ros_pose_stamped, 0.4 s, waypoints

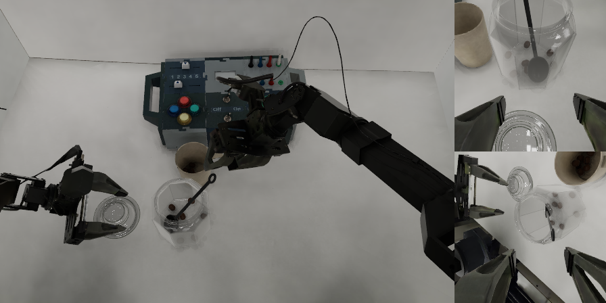R 305 7 234, -14 61 -78, 31 -72 -62, 49. L 261 208 108, 5 -81 -59, -99 -9 4, 66. Camera -4 -13 869, 47 1 -88, 3 -100 0
right_pose: {position: {x: 0.3046, y: 0.0066, z: 0.2336}, orientation: {x: -0.928, y: -0.175, z: 0.015, w: 0.330}}
right_gripper: {position: 0.0488}
left_pose: {position: {x: 0.2607, y: 0.2080, z: 0.1078}, orientation: {x: 0.665, y: -0.593, z: 0.323, w: 0.317}}
left_gripper: {position: 0.0659}

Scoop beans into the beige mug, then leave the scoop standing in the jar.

right_pose: {position: {x: 0.3091, y: 0.0064, z: 0.2433}, orientation: {x: -0.927, y: -0.175, z: 0.000, w: 0.333}}
right_gripper: {position: 0.0501}
left_pose: {position: {x: 0.2644, y: 0.2082, z: 0.1104}, orientation: {x: 0.666, y: -0.594, z: 0.326, w: 0.313}}
left_gripper: {position: 0.0663}
